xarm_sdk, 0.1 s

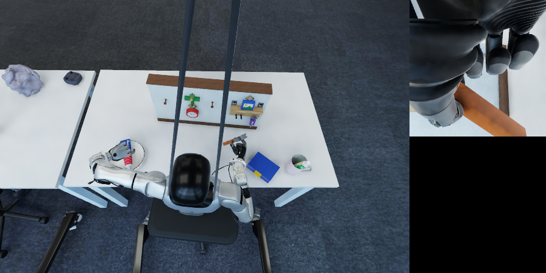R 307 -164 134, 75 60 28, 65 -75 -14, 20, tips -40 76 128, -38 110 128, -32 75 77, -47 78 73, -57 81 60. L 213 370 86, 39 13 -91, 44 -90 6, 63, tips 8 61 135, 6 139 130, 14 81 76, 29 84 75, 42 84 66. Camera -196 -47 1057, 48 3 -88, 9 -100 2
right.set_servo_cartesian([306.7, -163.8, 133.9, -26.1, -71.7, -114.2])
right.set_gripper_position(204)
right.move_thumb(-40.5, 76.4, 128.0)
right.move_index(-38.4, 109.8, 127.7)
right.move_middle(-32.5, 75.1, 77.3)
right.move_ring(-47.2, 78.0, 73.1)
right.move_little(-57.1, 80.8, 60.0)
left.set_servo_cartesian([212.7, 369.7, 86.2, 176.4, -24.3, 27.5])
left.set_gripper_position(634)
left.move_thumb(8.2, 60.8, 135.5)
left.move_index(5.6, 138.9, 130.3)
left.move_middle(13.9, 81.5, 76.4)
left.move_ring(29.1, 83.9, 74.8)
left.move_little(42.4, 84.5, 66.2)

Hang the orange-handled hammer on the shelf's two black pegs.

right.set_servo_cartesian([320.8, -168.0, 124.7, -42.0, -79.7, -107.1])
right.set_gripper_position(0)
right.move_thumb(-40.4, 76.3, 128.0)
right.move_index(-38.4, 109.7, 127.7)
right.move_little(-57.0, 80.8, 59.9)
left.set_servo_cartesian([206.4, 375.4, 83.1, 177.5, -23.6, 28.0])
left.set_gripper_position(671)
left.move_thumb(8.5, 61.7, 135.4)
left.move_index(5.6, 138.7, 130.3)
